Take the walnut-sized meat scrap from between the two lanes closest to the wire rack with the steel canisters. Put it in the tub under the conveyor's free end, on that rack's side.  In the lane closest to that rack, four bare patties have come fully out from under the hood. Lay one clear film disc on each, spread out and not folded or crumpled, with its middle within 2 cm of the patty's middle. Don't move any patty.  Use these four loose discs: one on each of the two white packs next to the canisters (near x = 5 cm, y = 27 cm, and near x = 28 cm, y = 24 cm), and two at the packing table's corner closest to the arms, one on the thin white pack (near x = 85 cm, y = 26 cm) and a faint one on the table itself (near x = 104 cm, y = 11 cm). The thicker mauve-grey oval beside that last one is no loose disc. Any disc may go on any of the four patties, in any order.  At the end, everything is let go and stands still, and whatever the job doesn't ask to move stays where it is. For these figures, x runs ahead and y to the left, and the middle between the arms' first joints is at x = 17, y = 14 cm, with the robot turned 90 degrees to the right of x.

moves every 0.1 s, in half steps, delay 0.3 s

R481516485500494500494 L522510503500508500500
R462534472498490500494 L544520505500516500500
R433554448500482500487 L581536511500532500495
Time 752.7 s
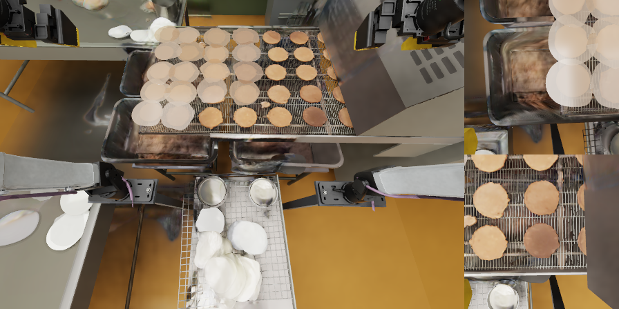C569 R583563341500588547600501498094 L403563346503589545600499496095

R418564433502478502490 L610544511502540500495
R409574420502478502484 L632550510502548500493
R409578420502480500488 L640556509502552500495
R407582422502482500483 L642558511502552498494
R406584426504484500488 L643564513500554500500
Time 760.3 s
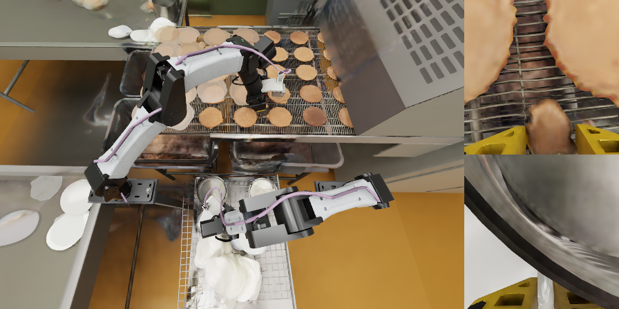C569 R487702260477594526567496574008 L533636358543590491489496401031

R486466497 L513448523511500489490
R486466497 L514450525511500487490
R484470497 L515450523511500487490
R488478497 L511458521511500489490
R498492500 L509460517509500491490
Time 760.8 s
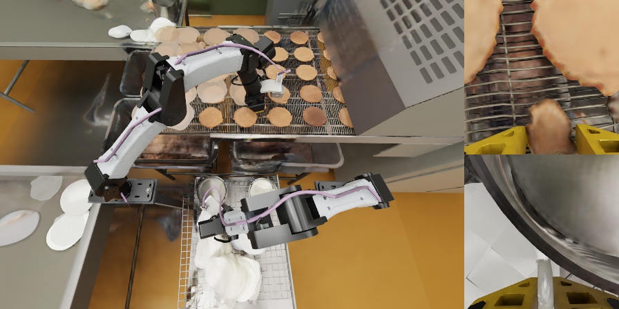C569 R485699260476593526567497574008 L531635357541591489489493401031

R504502500 L505464510506502492490
R506504500 L505466508506502494490
L504472504504500494490
L502482500
L500494498
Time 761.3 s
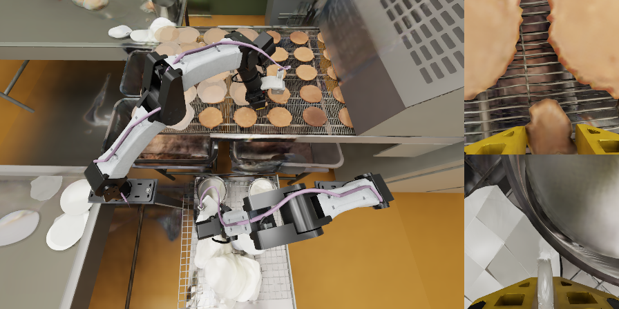C569 R483695259473593525568499574008 L532633360544589492489497401031

L494514494
L492528494494500506490
L495528492494500506490
L496522496496500504490
L496520496
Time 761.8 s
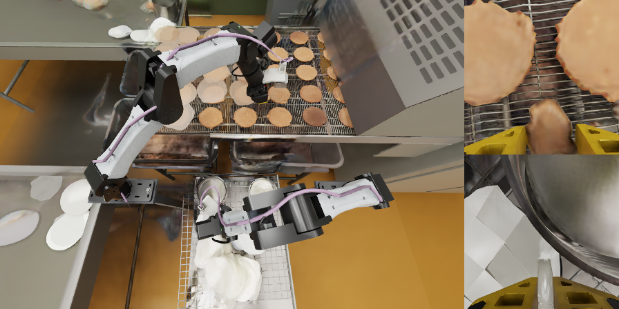C569 R483695259473593525568499574008 L533627361548588495489501401031

L496520496
L496520496
L496520496
L498518496
L498516498
L500510500
L500508500
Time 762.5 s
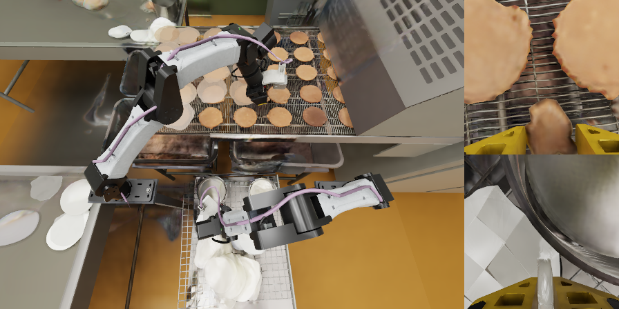C569 R483695259473593525568499574008 L533628360547588494489500401031

hold
hold
hold
hold
R506472498500492500493 L474488498500486502490
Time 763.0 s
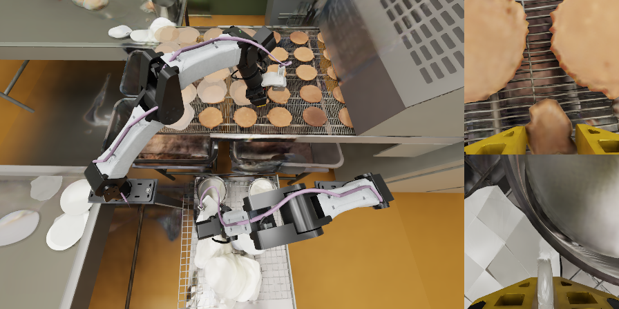C569 R483695259473593525568499574008 L532630360546589493488498401031

R510442497500484500493 L446478497500472504490
R511394491500470502493 L400450490502450506490
R495352484498458506493 L378402496508432502490
R493332482498450506493 L353396507510420507490
R501332484498446504493 L349400519510414507490
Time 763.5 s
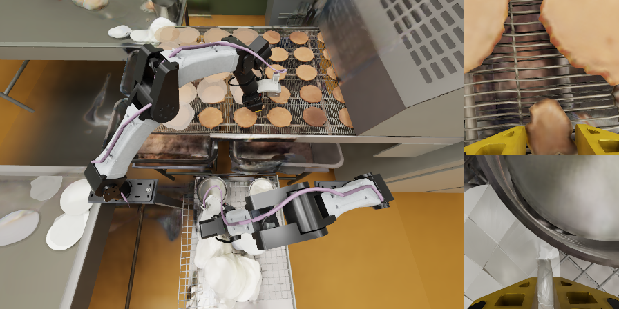C569 R488693260476594525565497575008 L527635357543590492494494400031

R524348499500448502493 L341422536508416506490
R541360515500448502493 L339438550506418506490
R562378540500454500493 L339454568506424506490
R573392555500456500493 L341462576506430506490
R582414569500462500493 L339470572506436506490
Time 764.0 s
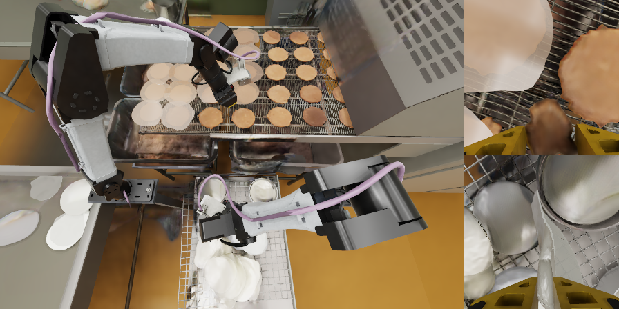C569 R493658259469594514541500591008 L493622358534593513545496411031

R589432578500466500493 L336472562503440508490
R593444582500468500493 L333472548503444508490
R595448582500468500493 L333470542503446508490
R593448580500468502493 L330470528504446506490
R591448580500466504493 L329470517504444506490
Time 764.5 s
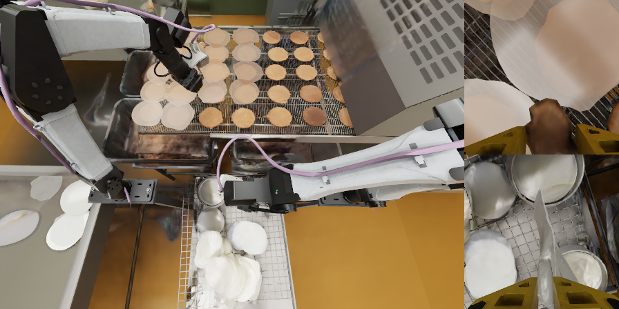C569 R510640274468594509528500596008 L463622371523595521576496436031

R591448580500466504493 L330472499502444508490
R589450578500464504493 L330474491502444508490
R581456581500462504493 L331474478500442508490
R573460587500462506493 L332476466500442508490
R548468599502462508493 L339490452500442508490
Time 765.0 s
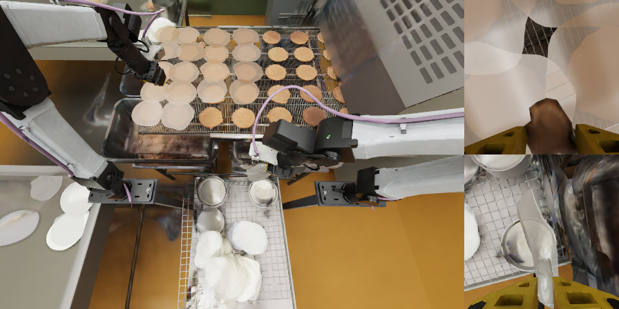C569 R532629295469595506521501598008 L428622376511597522595496469031

R521466616505464514493 L347504442498442508490
R498482624505468512493 L369540442498448508490
R492498624503472510493 L387570449500454508490
R486508621503476510493 L424602459498468506490
R485512619505480510493 L452630467496480506490
